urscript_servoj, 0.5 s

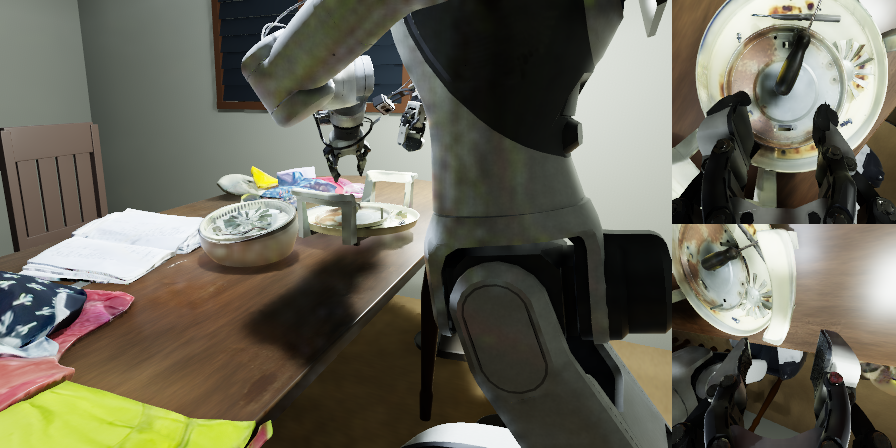R joints -118 -19 133 -95 6 -1 88, 312 -492 192, 20 36 -91, -7 -92 -38, 56. L joints 23 -102 -11 -73 30 28 -61, 359 -246 147, 23 -46 -86, -78 -61 12, 49. Camera -191 800 332, 47 -85 -25, -87 -49 0
servoj([-2.0540, -0.3325, 2.3156, -1.6533, 0.0984, -0.0183, 1.5281]) # right
rq_move(135) # right
servoj([0.4078, -1.7848, -0.1879, -1.2720, 0.5189, 0.4811, -1.0709]) # left
rq_move(150) # left

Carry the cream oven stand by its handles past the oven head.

rq_move(137) # right
servoj([0.5781, -1.5340, -0.3804, -1.7181, 0.5908, 0.9967, -1.2337]) # left
rq_move(149) # left
